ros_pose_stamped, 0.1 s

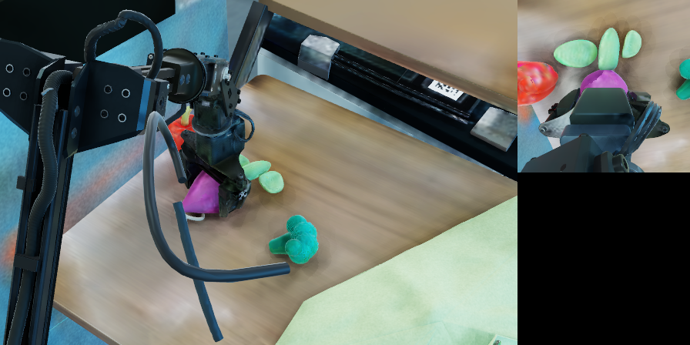R 372 126 27, 1 0 -100, -22 -98 -1, 52. Camera -109 -289 646, 59 43 -68, 59 -81 0
pose: {position: {x: 0.3721, y: 0.1265, z: 0.0266}, orientation: {x: -0.994, y: 0.110, z: -0.004, w: 0.003}}
gripper: {position: 0.0521}

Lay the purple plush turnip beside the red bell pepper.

pose: {position: {x: 0.3717, y: 0.1274, z: 0.0293}, orientation: {x: -0.994, y: 0.108, z: -0.005, w: 0.004}}
gripper: {position: 0.0532}
